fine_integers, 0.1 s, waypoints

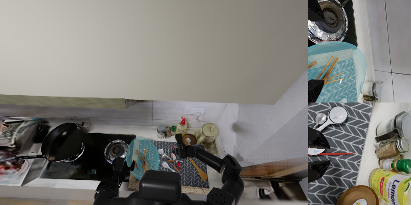R 505 -158 91, 43 8 -90, 20 -98 0, 23. L 376 231 182, 81 -11 -57, -16 -99 -3, 105. Camera -79 31 1390, 65 1 -76, 3 -100 2
50467,-15812,9052,-30070,-3062,-6911,2276,37649,23131,18151,27361,-2357,14309,10520

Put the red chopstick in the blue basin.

51054,-15562,7840,-30136,-2968,-6790,2252,37649,23131,18151,27361,-2357,14309,10520
